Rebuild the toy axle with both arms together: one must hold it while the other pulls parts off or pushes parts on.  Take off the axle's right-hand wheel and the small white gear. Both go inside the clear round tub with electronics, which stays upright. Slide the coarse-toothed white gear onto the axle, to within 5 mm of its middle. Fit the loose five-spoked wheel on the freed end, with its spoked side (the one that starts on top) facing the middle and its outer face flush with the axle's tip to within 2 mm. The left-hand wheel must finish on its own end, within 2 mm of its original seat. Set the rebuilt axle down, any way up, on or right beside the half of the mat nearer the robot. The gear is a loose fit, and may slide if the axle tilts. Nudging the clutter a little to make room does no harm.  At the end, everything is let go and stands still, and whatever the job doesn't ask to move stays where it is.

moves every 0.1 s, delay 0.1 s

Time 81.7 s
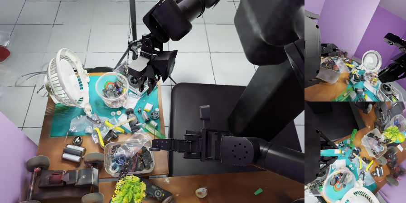C558 R493694378484594471412499547023e552637447 L500684320401505510509590542001e609625275

R531523488515494492500e517515450
R532527490516495492500e514512454
R530525491514495492500e509507463
R521523492510496494500e506504473
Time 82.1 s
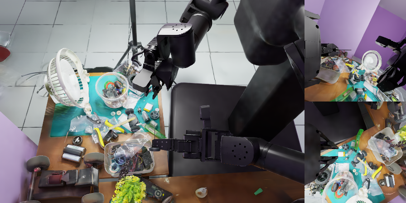C558 R500700376492599486410499543023e555640434 L500684320401505510509590542001e609625275

R509519497506498497500
R504515500505498498500
R503512500504499498500
R501509499503499499500e509502488
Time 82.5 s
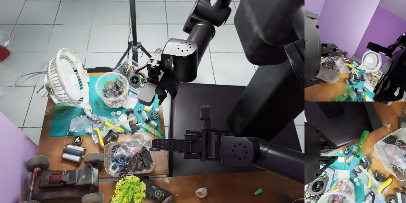C558 R505707375498600495408500540023e556641427 L500684320401505510509590542001e609625275

R501508499502499499500e512502487
R505510500502500498500
R504509501503500498500
R501508501
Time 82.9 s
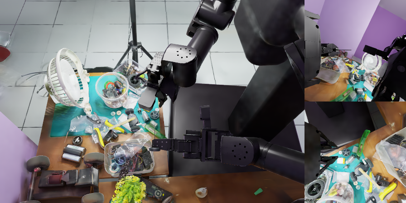C558 R505710374499600498408500539023e559642423 L500684320401505510509590542001e609625275

R500504500
hold
hold
hold
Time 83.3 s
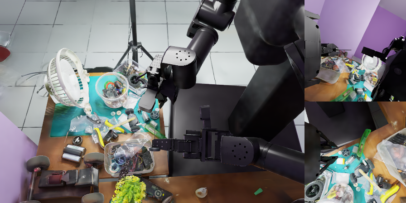C558 R505712374500600499408500539023e559642422 L500684320401505510509590542001e609625275

hold
R500510501
R501518502
R503516502
R502513502
R500511501
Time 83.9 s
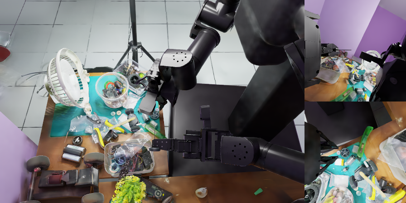C558 R505717374499600499408500539023e561642420 L500684320401505510509590542001e609625275

R501511501
R501508500
R501506500
R500507500
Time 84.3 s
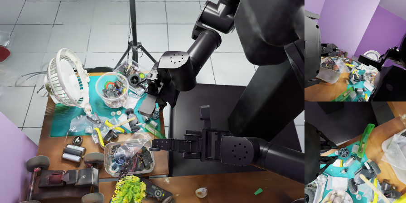C558 R506721375499600499408500539023e562642419 L500684320401505510509590542001e609625275

R500507501
R501506501
R501506501e495500502
R501506501e494500503
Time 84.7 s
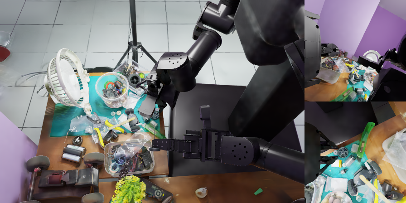C558 R505722375499600499408500540023e562642418 L500684320401505510509590542001e609625275

R501505501
R501505501
R501505501
R501505501
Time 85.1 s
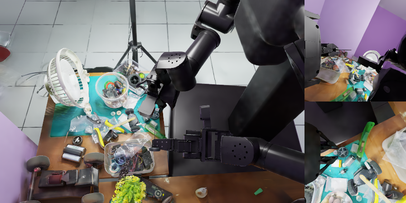C558 R505722374499600499408500540023e561642419 L500684320401505510509590542001e609625275

R501505501
R502505501
R502505501
R501505501
R501505501
R502505501
R502505501
R502505501
R502506501
R502507501
R502507501
R502507501
R502507501
R502507501
R502507501
R502507501
R502507501
R502507501
R502507501
R502507501
R502507501
R502507501
R502507501
R502507501501498499477
R502506501501498499477
R504506500500499498485
R505503501500499499484
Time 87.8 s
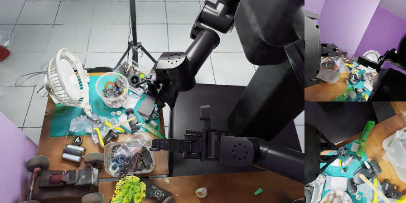C558 R504722375498600499408499539017e561642419 L500684320401505510509590542001e609625275

R505503501500499499484
R505503501
R505503501
R505504501
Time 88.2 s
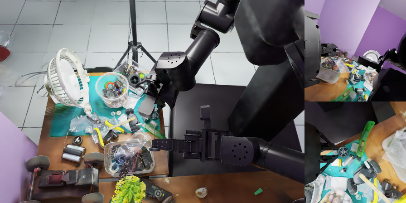C558 R504722375498600499408499539017e561642420 L500684320401505510509590542001e609625275

R505504501
R505504501
R505503501
R505503501
R505504501
R505504501
R505504501
R504501501
R503498501
R503494501
R500491502
R498487501
R498486500
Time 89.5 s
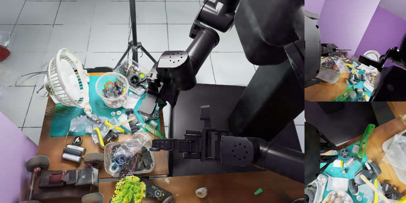C558 R506720375500600499408501539017e560642421 L500684320401505510509590542001e609625275

R498491500
R498497500
hold
hold
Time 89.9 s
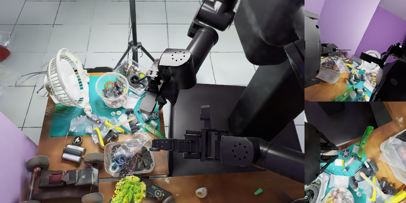C558 R506717375500600499408500539017e559642423 L500684320401505510509590542001e609626276

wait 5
R499486500497498500490 L499502509
R499472499493497501490 L499504519
R496467494489495502490 L499506524
R497468489486494502490 L499506524
R497469487484494502490e515500517 L499506523
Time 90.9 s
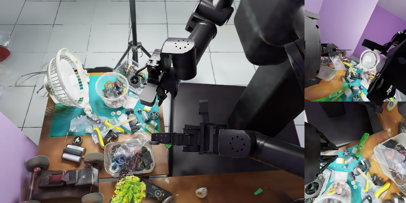C558 R505707373498599488406503533017e559642429 L500686327401505510509590542001e608628280

R497470487483494501490e516500516 L499506524
R498471488483494501490 L500504514
R496470489483494502490 L500502505
R496470488483493502490
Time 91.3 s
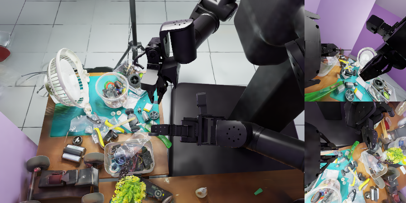C558 R503694367498593465403507522017e564641436 L499687334401505510509590543001e608631285

R496472489484494501490e503497515
R497483495491497501490e498497512
R496485495493497501490
R498484490491496501490
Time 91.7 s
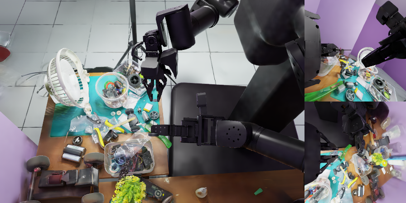C558 R502685363500585448401508513017e566641440 L499687334401505510509590542001e607631285

R497485491491497501490
R499492495494499500490
R499495493496499500490e497499504
R500496491496499500490e495499504
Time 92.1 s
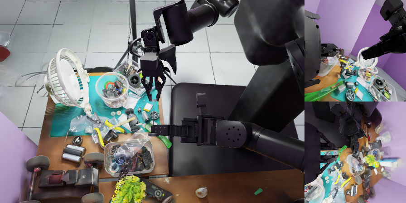C558 R502681360502580440401508508017e566641441 L499687334401505510509590542001e607631285

R499496493497499501490
R500496493497499501490
R500496492497498500490
R500497492497498500490
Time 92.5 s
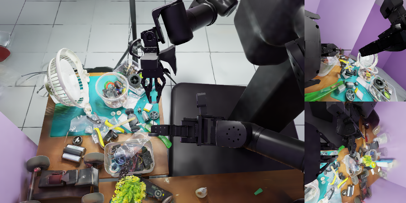C558 R501679357502577437400507506017e565640442 L499687334401505510509590542001e607631285

R500498494497499500490
R500499496e496499504
Re496498505
hold
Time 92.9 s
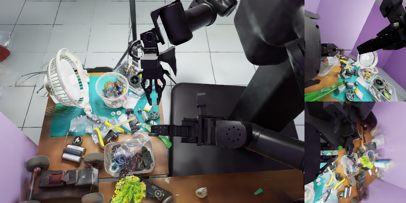C558 R501678354503575434400508505017e564640441 L499687334401505510509590542001e607631285

hold
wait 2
R499499495
R499498491
R498498490
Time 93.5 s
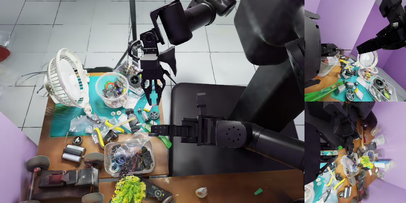C558 R501678354503575434400508504017e563640442 L499687334401505510509590542001e607631285

R498499491
R498499492e490499500
R498499492e489498501
R498500495
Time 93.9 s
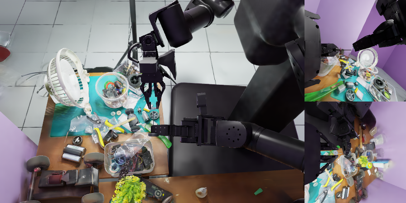C558 R501677350503575434400508505017e561640440 L499687334401505510509590542001e607631285

R499502499
R500504502
R501503502
R500503502
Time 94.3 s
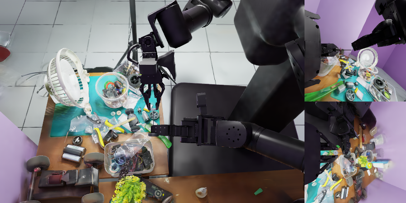C558 R500678349503575434400507504017e560640440 L499687334401505510509590542001e607631285

hold
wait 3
R500504499
R500506498
R501506499
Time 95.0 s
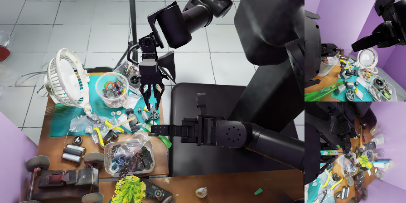C558 R500679349503575434400507504017e560640440 L499687334401505510509590542001e607631285

R502503500
R502502500
R502502501e495498507
R501502501e494497508
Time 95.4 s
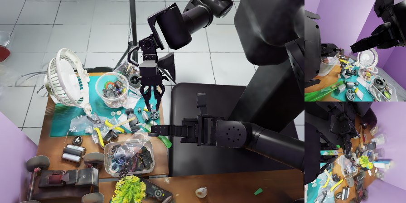C558 R501680349503575434400508505017e560640440 L499688334401505510509590542001e607631285

R500502502
R501502502
R501502502
R501502502
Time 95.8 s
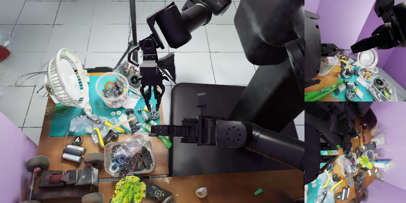C558 R501680350503575434400507504017e560640442 L499688334401506510509590542000e607631285

R501502501
R500502499493501500490
R500501498485502501490
R500503499481503500490e524499511
R501503498481503500490e519498510
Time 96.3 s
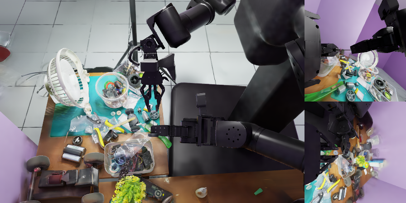C558 R500680349501565424400506505017e564640444 L499687333401505509509590542001e607631285

R501502499489501500490
R501502500497500500490
hold
hold
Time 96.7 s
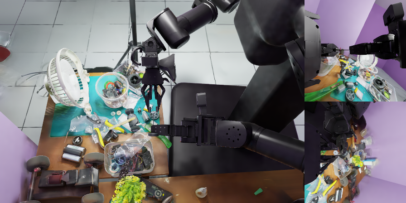C558 R501681348499554416400507505017e568639446 L499687334401505510509590542001e607631285

hold
R500501496492501500490
R500502493485502500490
R500505491489502500490
R500506489496501500490
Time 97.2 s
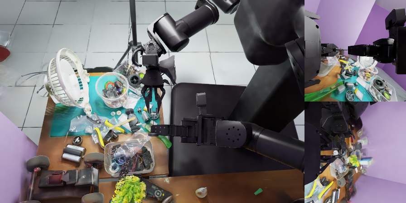C558 R500682346498544410400507506017e570640445 L499687334401505510509590542001e607631285

R500504488e491500498
R500502492e490499503
R500502495
R500502494
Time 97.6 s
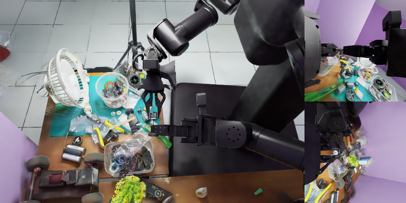C558 R500683343497542409400507506017e569640444 L499687334401505510509590542001e607631285

R500502492
R500502492
R499502492e491500500
R499501494e490499503
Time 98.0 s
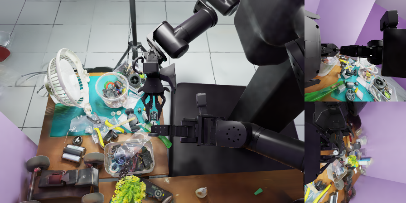C558 R500685341497542409400507506017e567640443 L499687334401505510509590542001e607631285

R500500497500499500514
R500499499500499500512
R500499499500500500510
hold
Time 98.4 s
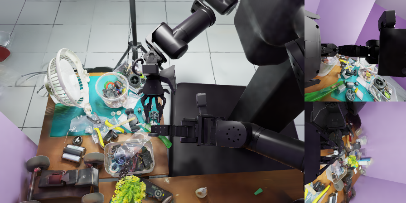C558 R500685340498542409400507506026e565640444 L499687334401505510509590542001e607631285

hold
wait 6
R500494513
R500488525
R500490532501502501500
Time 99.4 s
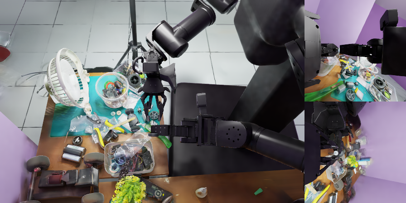C558 R501683342498541409400507506028e567639446 L499687334401505510509590542001e607631285

R501493530501505501500
R504501527500512500513 L500499501500502500500
R505507525500517500513 L499498502499503500500
R510512522501518500515 L498497504498506501500
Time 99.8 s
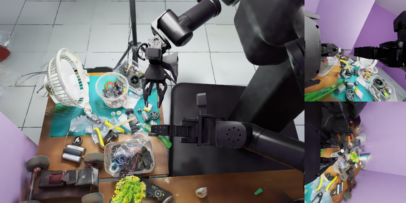C558 R500681353486542410402505518035e575636453 L499687334401505511510590542001e607631284

R510513520501519500509 L497495506498509501500
R510516517500519500507 L495494507497512502500
R510518514500519500500 L495492509496513503500
R510520513500519500500 L494491511495516503500
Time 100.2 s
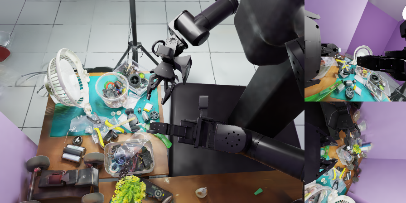C558 R502686361461542418411503545047e590634453 L498685336403504524513592537001e604630278

R511520512500519500500 L494490513494518503500
R511521512501519500500 L493489512494518503500
R511521512501518499500 L493490512495518503500
R510521512500518500500e516496488 L494490512495519503500
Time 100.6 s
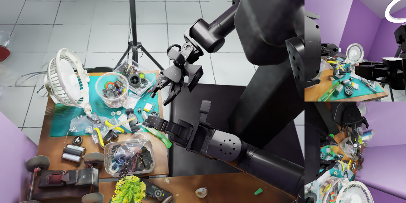C558 R505693366439541432426502567048e601632447 L496682342412503547517595526001e596627269

R509521512500519500500e511497489 L493491511494519503500
R510524508500518499500 L494492511494519503500
R508524505500517500500 L493492511494518504500
R502530498500515500500e491510479 L493494510494517504500
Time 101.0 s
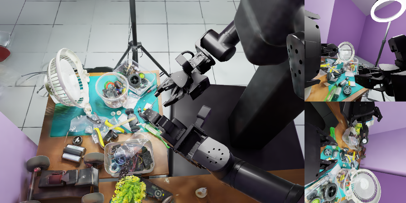C558 R507701371422540452448501585048e606631441 L494678347428504569518597514001e586625262

R497535491500514500500e478516478 L494495510494517503500
R495524490500508500500 L496497506496511502500
R498509492 L494498506496512502500
R498501499e489503510 L496500511494517502500
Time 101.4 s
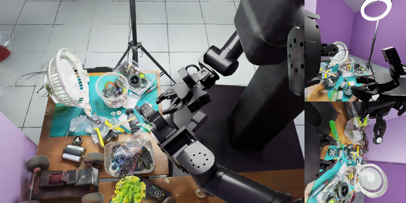C558 R506711369416540465462500592048e601635434 L492676351443506582516599504001e576624259

Re487503515 L490498509493518503500
R500500498 L491499510494518503500
R500500498 L492501512494518503500
R500500500 L491502511494518503500
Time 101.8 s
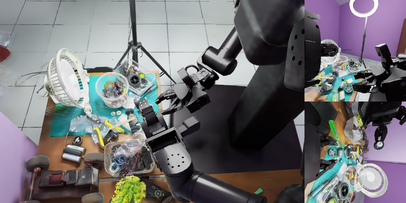C558 R506711369415540465462501593048e598636437 L490675356466512593512599492001e563623261

Re490502511 L491502511494518503500
Re488502513 L490503511494518504500
R499499498 L491504512494518504500
L490505511493518503500
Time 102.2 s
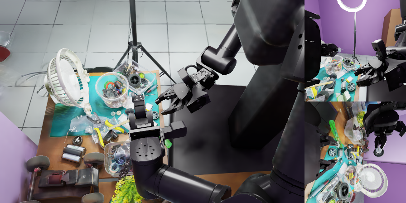C558 R506711369415540465462501593048e596636439 L488676362492518598503598482001e547623267

L493503506496510501500
L493503504497508501500
Re490501510 L498506505496511501500
Re489501510 L494502508496511502500
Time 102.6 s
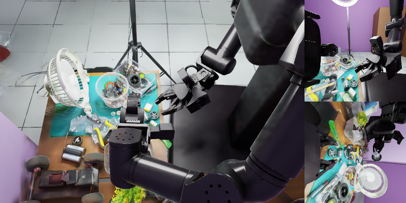C558 R506711369415540465462501593048e595636440 L486678365508524597497597476001e535621274

L495501503497506501500
L497503502497505501500
L498504503497507501500
L496502506497509501500
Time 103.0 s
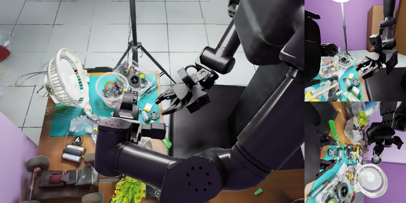C558 R506711368415540465462501592048e593637442 L484678367518528594492596473001e527618280

L496503505497508501500
Re492501507 L496503502497506501500
Re492501506 L499502499498503500500
L499501498
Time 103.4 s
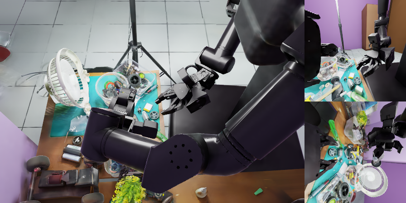C558 R506711369415540465462501593048e592637442 L483679370527531591488595472001e520615287

hold
hold
hold
hold
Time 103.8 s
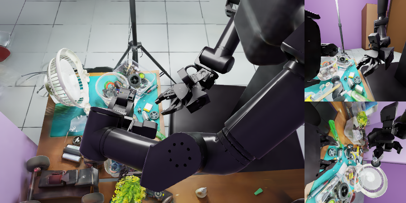C558 R506711369415540465462501592048e591637443 L483679369528531591488595471001e520615287

hold
hold
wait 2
R497507498500498500500
R493514496500496500500
